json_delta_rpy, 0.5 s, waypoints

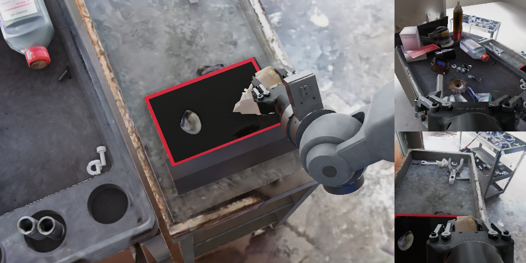R 463 -171 -39, 72 7 -69, 18 -98 9, 39. L 291 455 174, 73 -33 -59, -38 -92 5, 102. Camera 79 25 865, 31 -6 -95, -18 -98 0

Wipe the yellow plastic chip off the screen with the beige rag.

{"right": {"position": {"x": -27.4, "y": -7.2, "z": -14.8}, "rotation": {"roll": 2.4, "pitch": -0.9, "yaw": -4.0}, "grip": 0.00}}
